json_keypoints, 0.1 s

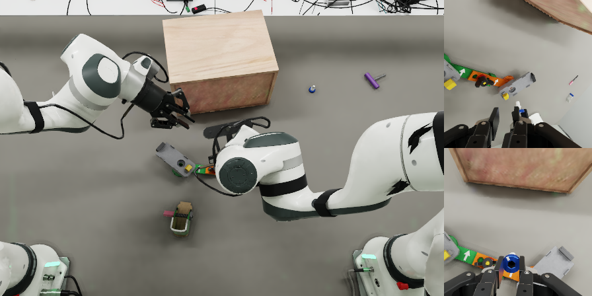R 299 -59 164, 49 -3 -87, 16 -98 13, 24. L 374 67 218, -19 -69 -70, 50 -68 54, 23. Camera -60 -3 1028, 40 -3 -92, -3 -100 2
{"right": {"points": [239.8, -55.5, 268.4, 295.4, -37.7, 161.3, 302.5, -80.3, 166.8]}, "left": {"points": [396.1, 150.5, 302.1, 384.6, 52.9, 229.9, 363.1, 82.1, 206.7]}}

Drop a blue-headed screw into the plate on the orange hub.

{"right": {"points": [256.7, -76.7, 249.5, 291.2, -77.3, 134.1, 293.6, -97.1, 136.7]}, "left": {"points": [390.0, 161.9, 305.8, 377.7, 65.2, 232.6, 357.3, 95.0, 209.2]}}
